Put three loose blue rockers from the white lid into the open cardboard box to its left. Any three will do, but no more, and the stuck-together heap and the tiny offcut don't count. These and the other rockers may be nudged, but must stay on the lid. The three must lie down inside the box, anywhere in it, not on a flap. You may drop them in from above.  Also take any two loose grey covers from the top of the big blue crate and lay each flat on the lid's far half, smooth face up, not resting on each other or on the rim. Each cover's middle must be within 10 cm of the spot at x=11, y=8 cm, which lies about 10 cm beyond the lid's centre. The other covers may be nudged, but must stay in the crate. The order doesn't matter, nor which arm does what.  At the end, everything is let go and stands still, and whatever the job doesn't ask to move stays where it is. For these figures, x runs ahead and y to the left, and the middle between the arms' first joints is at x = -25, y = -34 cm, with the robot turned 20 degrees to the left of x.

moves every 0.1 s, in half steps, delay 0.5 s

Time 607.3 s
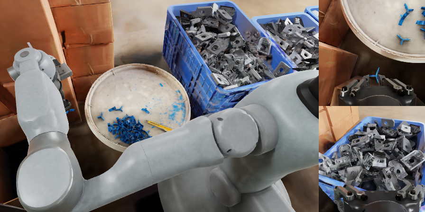C556 R683652428446561559575502566097e727615294 L427687362498599516568513428018e470601270

L470512446494490501490e503508495
L493500493
hold
hold
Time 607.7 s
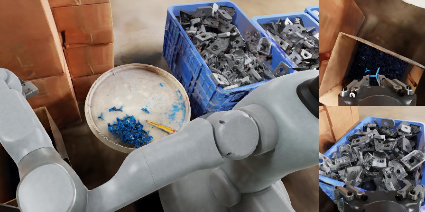C556 R683652428446561559575502566097e727615294 L398691331485599503581514443018e472605267

hold
L500500500500500500515
L500500500500500500515
L500500500500500500513
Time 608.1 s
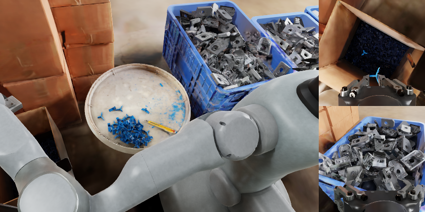C556 R683652428446561559575502566097e727615294 L395693325484599500583513447018e473607265

hold
hold
hold
hold
hold
